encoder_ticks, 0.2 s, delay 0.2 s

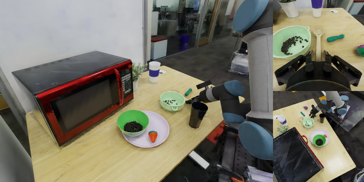R joints -234 -54 153 -229 -70 -22, 423 -206 30, 64 -29 -71, -41 -91 0, 42. Camera 297 569 561, 49 -68 -54, -82 -58 0
-612,1431,3787,-562,1256,1798,42

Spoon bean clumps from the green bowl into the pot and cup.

-613,1437,3787,-568,1257,1797,0
